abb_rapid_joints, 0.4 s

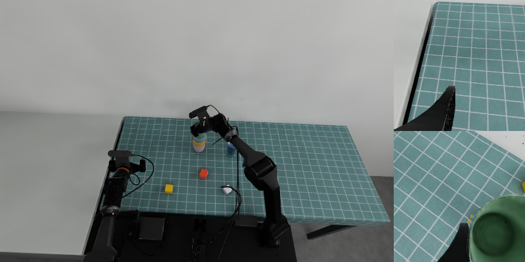R joints 36 119 -110 0 50 -1, 446 27 208, 44 32 -84, 59 -81 0, 77. L joints 7 38 -28 -1 32 1, 231 325 218, 76 6 -65, 8 -100 0, 99. Camera -184 27 1086, 57 1 -82, 6 -100 3
T_ROB_R: MoveAbsJ [36.3,119.2,-109.6,0.2,50.0,-0.9], vmax, fine, tool0;
T_ROB_R: g_MoveTo 77.0;
T_ROB_L: MoveAbsJ [6.8,38.4,-27.5,-1.1,31.6,1.2], vmax, fine, tool0;
T_ROB_L: g_MoveTo 99.1;

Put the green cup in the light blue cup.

T_ROB_R: MoveAbsJ [36.2,118.9,-109.4,-0.1,50.0,-0.3], vmax, fine, tool0;
T_ROB_R: g_MoveTo 99.8;
T_ROB_L: g_MoveTo 99.8;
